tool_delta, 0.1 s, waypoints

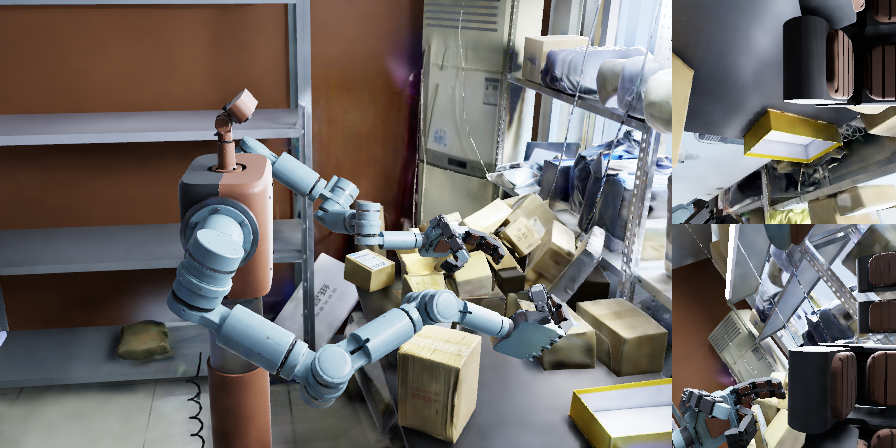R 434 636 1300, 7 -47 88, -55 -75 -36, 42, tips -73 -72 109, -80 -123 116, -57 -136 114, -14 -82 62, 5 -91 50. L 351 688 1609, 28 44 -85, 79 40 46, 120, tips -80 56 118, -106 188 105, -82 202 100, -12 82 60, 8 91 50. Base. Head 0 50. Camera 966, 0 34 94, 100 0 0

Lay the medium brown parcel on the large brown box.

R500500500500500500503t500499499i500500500m500500500r500500500l500500499 L520499481489515514502t499501500i500499500m500499500r500500501l500500501 B500500500 E500498
